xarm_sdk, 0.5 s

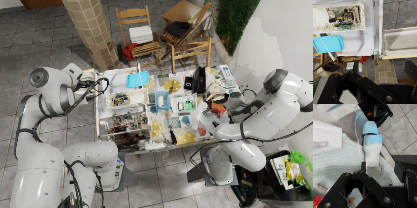R 271 -571 78, -26 -23 -94, -88 46 13, 60. L 352 407 593, 49 -2 -87, -1 100 -3, 88. Camera -174 32 1330, 47 -1 -88, -5 -100 -2
right.set_servo_cartesian([270.8, -570.6, 78.1, 171.9, -18.5, -114.9])
right.set_gripper_position(579)
left.set_servo_cartesian([352.2, 407.1, 592.6, -177.8, 29.6, -178.1])
left.set_gripper_position(844)

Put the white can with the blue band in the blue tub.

right.set_servo_cartesian([270.8, -578.6, 75.1, 173.6, -20.1, -114.2])
right.set_gripper_position(572)
left.set_gripper_position(850)
